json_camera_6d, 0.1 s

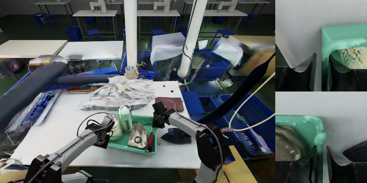R 123 248 857, -14 35 93, 97 23 7, 19. L -208 337 771, -28 51 81, 20 -79 57, 21. Camera 858, -1 -70 -71
{"right": {"position": [0.123, 0.248, 0.857], "rotation": [0.190, -0.910, 0.370, 0.971, 0.229, 0.065], "gripper": 0.019}, "left": {"position": [-0.208, 0.337, 0.771], "rotation": [-0.937, -0.328, -0.119, 0.205, -0.793, 0.574], "gripper": 0.021}}

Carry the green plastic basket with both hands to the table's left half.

{"right": {"position": [0.124, 0.250, 0.858], "rotation": [0.193, -0.908, 0.373, 0.970, 0.234, 0.066], "gripper": 0.000}, "left": {"position": [-0.208, 0.333, 0.775], "rotation": [-0.939, -0.325, -0.117, 0.206, -0.800, 0.563], "gripper": 0.000}}
